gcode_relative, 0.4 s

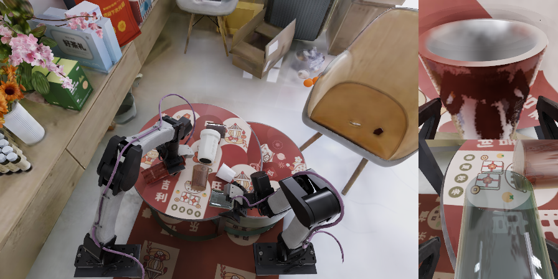R 186 -102 26, 11 85 -52, 99 -16 -5, 90. L 342 120 41, -11 17 -98, -88 -48 2, 90. Camera -129 -27 975, 54 -2 -84, -1 -100 2

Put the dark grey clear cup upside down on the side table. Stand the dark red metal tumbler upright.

T1 G91 G1 X-1.9 Y0.8 Z-3.3 A-0.1 B0.3 C0.2 S89.6
T2 G91 G1 X-0.3 Y0.9 Z-2.1 A0.0 B0.5 C0.2 S89.6
